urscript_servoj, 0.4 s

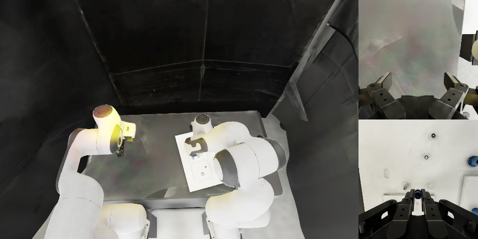R joints -8 5 20 -152 -7 156 -39, 414 -157 71, 0 -1 -100, 22 -98 1, 11. L joints 0 -41 -1 -153 1 112 45, 331 248 311, 1 2 -100, -100 3 -1, 85. Camera -85 -27 1222, 52 -1 -85, -5 -100 -2
servoj([-0.1443, 0.0902, 0.3561, -2.6445, -0.1159, 2.7212, -0.6886]) # right
rq_move(221) # right
servoj([-0.0059, -0.7220, -0.0181, -2.6653, 0.0105, 1.9520, 0.7894]) # left
rq_move(0) # left

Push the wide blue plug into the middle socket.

servoj([-0.1080, 0.1233, 0.3712, -2.6396, -0.1125, 2.7495, -0.6231]) # right
rq_move(255) # right
